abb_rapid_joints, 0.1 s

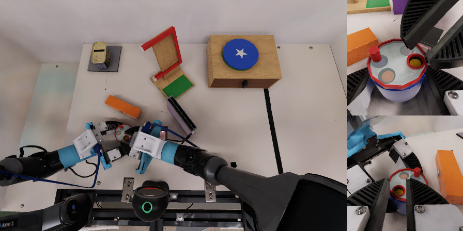R joints 54 108 -38 -23 -44 11, 214 131 67, 28 88 -38, 95 -30 0, 21. L joints 20 100 -11 85 -59 -7, 230 155 19, 44 -75 -50, -86 -51 0, 64. Camera 142 -26 585, 28 1 -96, 0 -100 -1
T_ROB_R: MoveAbsJ [54.0,107.9,-38.1,-23.1,-43.6,10.6], vmax, fine, tool0;
T_ROB_R: g_MoveTo 20.8;
T_ROB_L: MoveAbsJ [20.2,100.2,-11.2,84.7,-59.3,-6.7], vmax, fine, tool0;
T_ROB_L: g_MoveTo 63.7;

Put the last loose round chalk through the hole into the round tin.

T_ROB_R: MoveAbsJ [53.9,107.4,-38.1,-23.4,-43.4,10.8], vmax, fine, tool0;
T_ROB_R: g_MoveTo 20.3;
T_ROB_L: MoveAbsJ [20.2,100.5,-11.0,84.8,-58.0,-6.7], vmax, fine, tool0;
T_ROB_L: g_MoveTo 52.0;
